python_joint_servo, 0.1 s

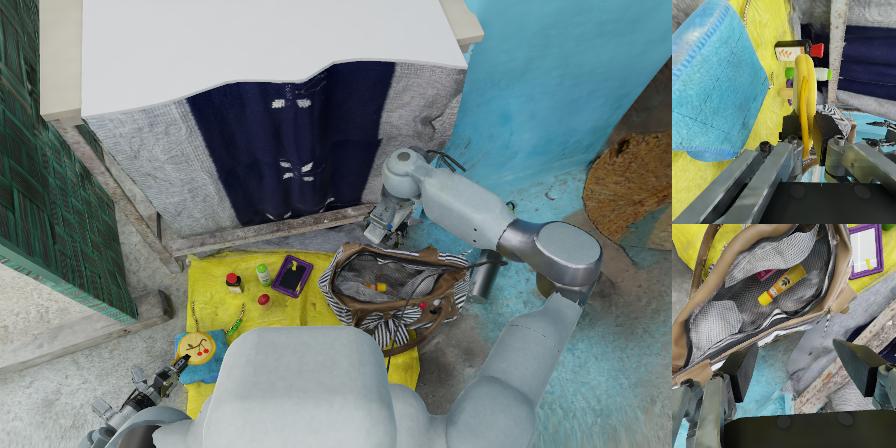R joints 16 54 -68 78 -4 13 -73, 505 -156 285, -7 8 -99, 58 82 2, 71. L joints 99 -48 -22 -67 -99 24 50, 251 341 128, 78 -53 -33, 28 -19 94, 10. Camera -2 -21 1483, 42 -1 -91, -1 -100 1
right.servo_j([0.279, 0.942, -1.192, 1.355, -0.065, 0.219, -1.267])
right.gripper.move(0.071)
left.servo_j([1.723, -0.837, -0.379, -1.172, -1.733, 0.422, 0.875])
left.gripper.move(0.010)

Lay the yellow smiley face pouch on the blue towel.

right.servo_j([0.246, 0.950, -1.223, 1.383, -0.086, 0.372, -1.257])
right.gripper.move(0.070)
left.servo_j([1.608, -0.896, -0.312, -0.995, -1.666, 0.418, 0.986])
left.gripper.move(0.000)
